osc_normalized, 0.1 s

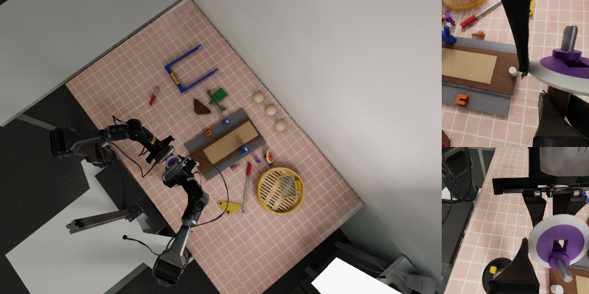R 256 20 234, -2 79 -61, 99 8 7, 67. L 256 58 195, 13 -58 -80, -99 -9 -9, 20. Camera 341 -178 1400, 9 11 -99, 78 -63 0

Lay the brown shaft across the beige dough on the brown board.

[0.003, -0.011, -0.013, 0.000, 0.000, 0.000, 0.48, 0.000, 0.000, 0.000, 0.000, 0.000, 0.000, 1.00]
